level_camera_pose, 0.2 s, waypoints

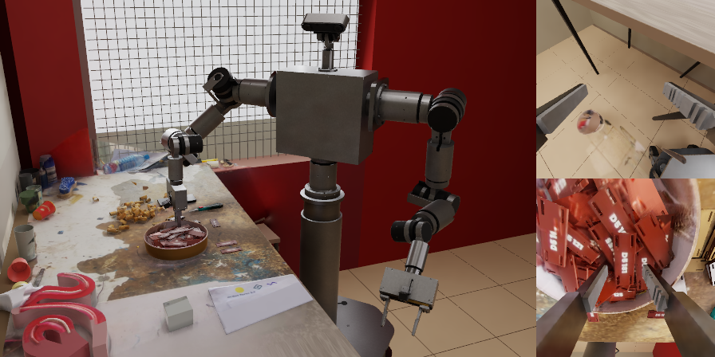R -333 794 1707, -2 100 0, -38 -1 93, 37. L 354 853 1161, -36 66 -66, -88 0 48, 78. Base. Camera 874, 0 34 94, 100 0 0
R417698677498600500462499593037 L589713540464566434412500548078 B500500500

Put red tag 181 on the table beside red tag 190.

R417700677498600500462499593036
